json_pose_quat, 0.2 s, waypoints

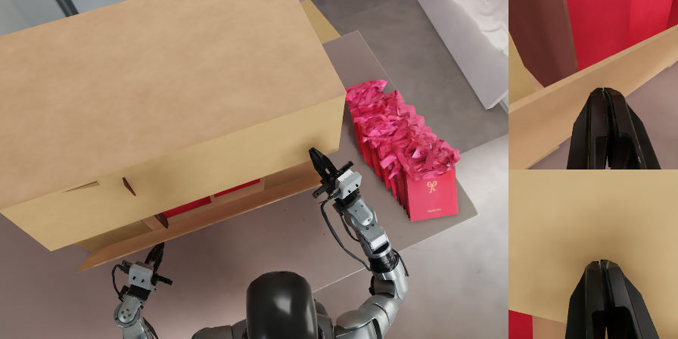R 378 -96 311, 77 54 33, 57 -82 2, 0. L 230 272 136, 91 -40 -10, -40 -91 -9, 0. Camera 47 50 1117, 35 -2 -94, -6 -100 -1
{"right": {"position": [0.378, -0.096, 0.311], "rotation": [0.238, -0.549, -0.182, -0.780], "gripper": 0.000}, "left": {"position": [0.230, 0.272, 0.136], "rotation": [0.105, 0.720, -0.184, 0.661], "gripper": 0.000}}

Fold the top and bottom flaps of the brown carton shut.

{"right": {"position": [0.396, -0.090, 0.302], "rotation": [0.241, -0.553, -0.176, -0.778]}, "left": {"position": [0.254, 0.278, 0.151], "rotation": [0.111, 0.712, -0.160, 0.674]}}
